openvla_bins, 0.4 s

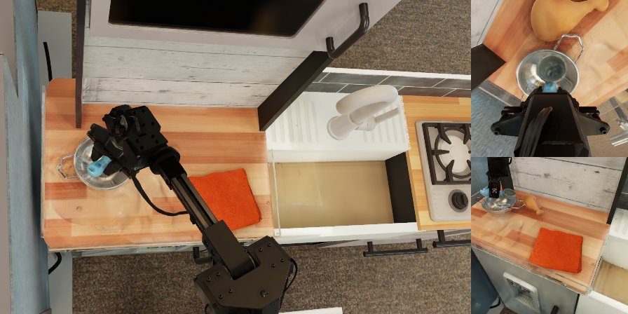R -206 5 824, -45 34 83, 68 73 7, 20. Camera 1025, 29 -25 -93

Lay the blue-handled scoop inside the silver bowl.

119 132 133 125 129 126 0
